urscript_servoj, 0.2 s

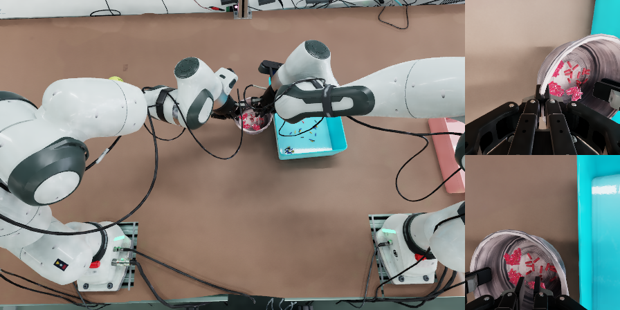R joints 32 21 14 -119 21 151 26, 423 -39 127, -3 34 -94, 0 -94 -34, 16. L joints -33 21 -13 -124 -24 158 -28, 418 47 113, 2 -35 -94, 6 -93 35, 6. Camera -20 55 1069, 30 1 -96, -3 -100 -2
servoj([0.5549, 0.3696, 0.2463, -2.0742, 0.3683, 2.6360, 0.4605]) # right
rq_move(209) # right
servoj([-0.5739, 0.3631, -0.2353, -2.1589, -0.4128, 2.7541, -0.4959]) # left
rq_move(238) # left

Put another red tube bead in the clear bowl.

servoj([0.5522, 0.3033, 0.2250, -2.0855, 0.3248, 2.5608, 0.4691]) # right
rq_move(254) # left
